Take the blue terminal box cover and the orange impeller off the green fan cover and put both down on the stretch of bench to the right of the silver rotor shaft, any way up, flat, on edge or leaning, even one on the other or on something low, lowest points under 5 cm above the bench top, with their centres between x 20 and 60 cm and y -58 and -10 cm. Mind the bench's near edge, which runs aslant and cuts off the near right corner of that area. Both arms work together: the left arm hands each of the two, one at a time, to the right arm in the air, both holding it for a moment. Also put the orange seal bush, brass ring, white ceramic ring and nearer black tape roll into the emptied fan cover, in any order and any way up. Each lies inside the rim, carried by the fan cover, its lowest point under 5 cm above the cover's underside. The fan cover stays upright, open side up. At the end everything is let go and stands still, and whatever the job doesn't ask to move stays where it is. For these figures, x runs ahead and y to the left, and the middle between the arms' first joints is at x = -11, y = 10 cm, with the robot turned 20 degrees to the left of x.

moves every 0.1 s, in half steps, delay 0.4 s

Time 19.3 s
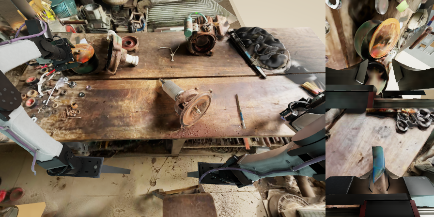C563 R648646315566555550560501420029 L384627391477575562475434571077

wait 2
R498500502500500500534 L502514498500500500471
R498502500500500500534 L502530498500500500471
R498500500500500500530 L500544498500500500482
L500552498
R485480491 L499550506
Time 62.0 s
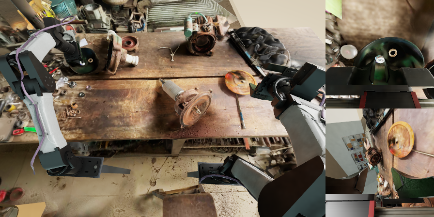C563 R595609343526548584484588454076 L374648405494585553599497516028

L497488506
L499488504
L500490502
L500492500
L502494500
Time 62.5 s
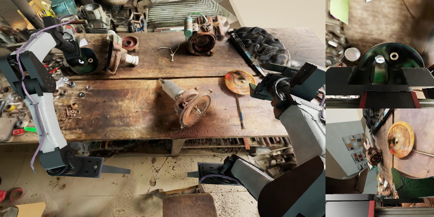C563 R595609343526548584484588454076 L372648408491583556599499517028

L502494500
L502494500
L500496498
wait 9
L500498498500500500514
L500498498500500500511
L500498498500500500510
hold
L500494500
L500492502
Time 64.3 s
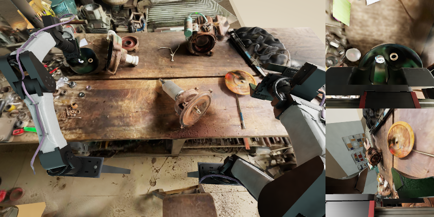C563 R595609343526548584484588454076 L372647408491582556599499517028

L500456498506500501500
L501420496512500502500
L505380472511508504500
L507352450511514504500
L517384399495534505500
L525432354475552505500
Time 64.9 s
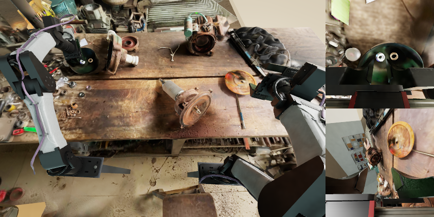C563 R595609343526548584484588454076 L372646407491582556599499517039

L526486318456564506500
L528516306448572505500
L531526298444576504500
L536518297445578502500
L536524297451574501500
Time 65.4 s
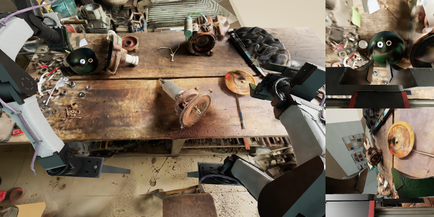C563 R595609343526548584484588454076 L374621394495579561600504503039

L536534297453568499500
L532562319464550497500
L528580351474534495500
L520576394485520495500
L512562435493512495500
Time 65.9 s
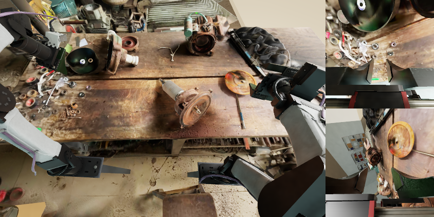C563 R595609343526548584484588454076 L378622359508593536592506462039

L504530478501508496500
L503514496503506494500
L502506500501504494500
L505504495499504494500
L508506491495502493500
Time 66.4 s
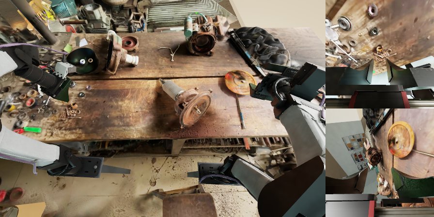C563 R595609343526548584484588455076 L383635333513597520585500447039

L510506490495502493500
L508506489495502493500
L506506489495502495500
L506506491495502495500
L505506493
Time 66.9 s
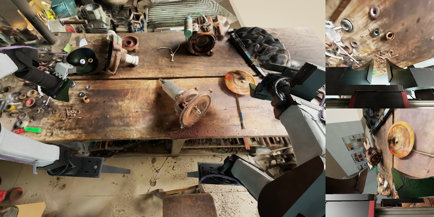C563 R595609343526548584484588455076 L382636334512597523584502446039

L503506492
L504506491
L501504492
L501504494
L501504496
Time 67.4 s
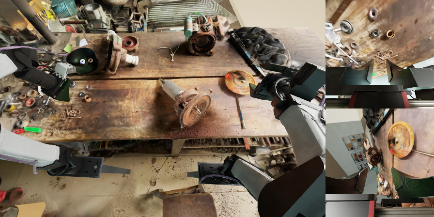C563 R595609343526548584484588455076 L382636334515596523584501445039

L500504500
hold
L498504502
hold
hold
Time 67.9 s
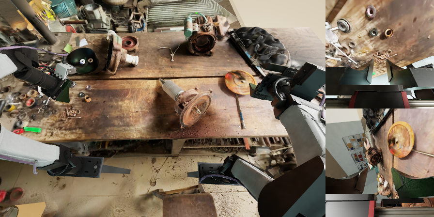C563 R595609343526548584484588455076 L383636333515596522584499445039

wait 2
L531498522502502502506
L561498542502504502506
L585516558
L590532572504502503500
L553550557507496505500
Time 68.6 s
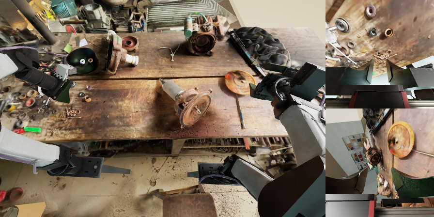C563 R595609343526548584484588455076 L383637333516597521584498445040

L518560546511492506500
L498554534513490508500
L494552523511492508500
L492534521509494508500
L492518521509494508500
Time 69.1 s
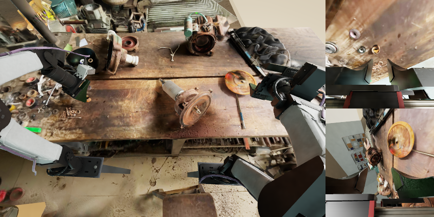C563 R595609343526548584484588455076 L398643338520597514579492440044

L492506521509496508500
L493506515507496507500
L494506513507496505500
L494506511505496505500
L497504508503496505500
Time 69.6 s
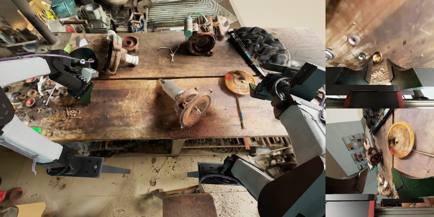C563 R595609343526548584484588455076 L399650340519597517581494442044

L497502506
hold
hold
hold
hold
